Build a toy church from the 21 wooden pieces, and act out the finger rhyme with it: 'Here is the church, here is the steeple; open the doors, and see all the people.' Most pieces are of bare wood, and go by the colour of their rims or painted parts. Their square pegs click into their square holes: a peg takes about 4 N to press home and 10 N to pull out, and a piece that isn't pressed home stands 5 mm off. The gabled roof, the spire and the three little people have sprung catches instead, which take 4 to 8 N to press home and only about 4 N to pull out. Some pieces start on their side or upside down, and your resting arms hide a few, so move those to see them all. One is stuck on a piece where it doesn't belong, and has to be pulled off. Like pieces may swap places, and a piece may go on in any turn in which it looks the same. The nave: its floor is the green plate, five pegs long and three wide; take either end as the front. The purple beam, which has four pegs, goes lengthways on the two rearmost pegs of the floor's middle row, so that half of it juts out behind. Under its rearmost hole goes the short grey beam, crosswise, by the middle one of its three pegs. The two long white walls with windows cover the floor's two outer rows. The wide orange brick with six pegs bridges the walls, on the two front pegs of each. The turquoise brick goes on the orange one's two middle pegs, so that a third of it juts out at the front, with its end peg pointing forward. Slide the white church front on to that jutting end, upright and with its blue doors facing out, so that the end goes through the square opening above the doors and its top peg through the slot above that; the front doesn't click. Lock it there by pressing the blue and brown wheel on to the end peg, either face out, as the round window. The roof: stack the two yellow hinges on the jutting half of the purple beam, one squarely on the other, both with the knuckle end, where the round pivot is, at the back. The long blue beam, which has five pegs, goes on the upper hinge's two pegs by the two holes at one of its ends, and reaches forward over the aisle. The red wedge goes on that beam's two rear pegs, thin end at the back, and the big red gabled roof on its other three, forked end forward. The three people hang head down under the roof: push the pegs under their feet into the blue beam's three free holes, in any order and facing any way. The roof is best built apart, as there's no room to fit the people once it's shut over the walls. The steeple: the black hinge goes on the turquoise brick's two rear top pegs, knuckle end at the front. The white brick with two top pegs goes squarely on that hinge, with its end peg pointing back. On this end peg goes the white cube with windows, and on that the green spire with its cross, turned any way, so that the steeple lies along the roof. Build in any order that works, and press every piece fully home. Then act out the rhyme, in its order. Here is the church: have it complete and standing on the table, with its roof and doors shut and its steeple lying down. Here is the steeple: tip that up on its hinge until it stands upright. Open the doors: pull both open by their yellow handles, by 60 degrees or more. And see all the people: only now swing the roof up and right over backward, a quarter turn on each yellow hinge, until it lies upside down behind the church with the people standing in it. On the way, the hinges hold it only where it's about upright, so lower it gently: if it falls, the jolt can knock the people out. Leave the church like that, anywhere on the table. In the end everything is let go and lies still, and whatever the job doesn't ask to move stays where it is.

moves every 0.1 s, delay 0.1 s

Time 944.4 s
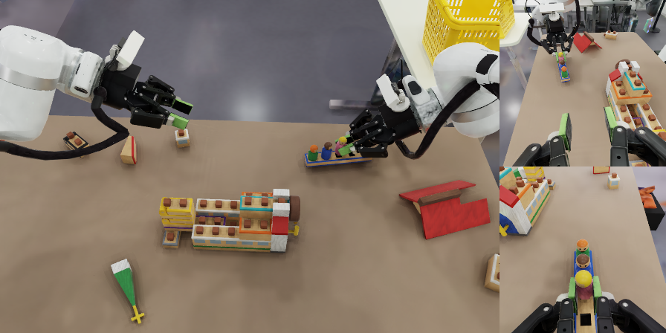C551 R554679411414549489487500599022e623592312 L471644401591540490496485401044e396568299

R500506500
R500505500
R501502500
hold
